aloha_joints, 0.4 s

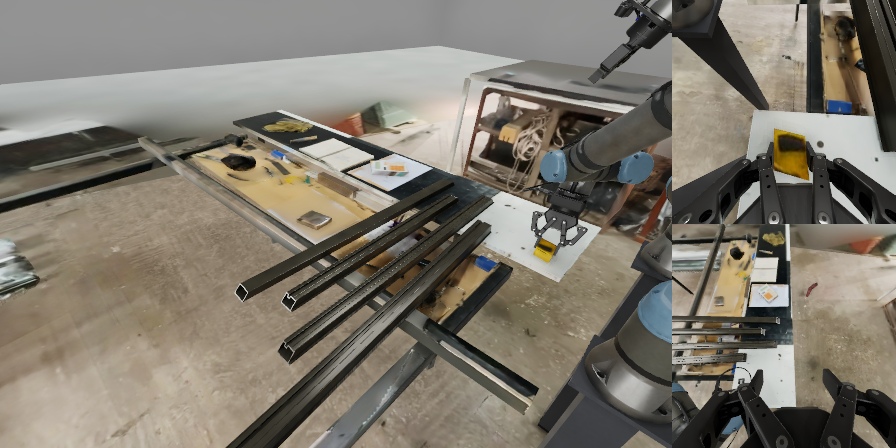R joints -73 -54 -110 -79 84 15, 368 -308 500, 48 2 -88, 1 -100 -1, 88. L joints -130 -105 -122 -58 104 -136, 268 -57 87, -3 38 -92, 100 7 0, 47. Camera 125 914 711, 60 -56 -57, -68 -73 0
[-2.267, -1.833, -2.134, -1.015, 1.819, -2.372, 0.54, -1.280, -0.935, -1.928, -1.381, 1.466, 0.257, 1.00]

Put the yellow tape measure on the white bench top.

[-2.267, -1.835, -2.134, -1.014, 1.819, -2.372, 0.99, -1.280, -0.935, -1.928, -1.381, 1.466, 0.257, 1.00]
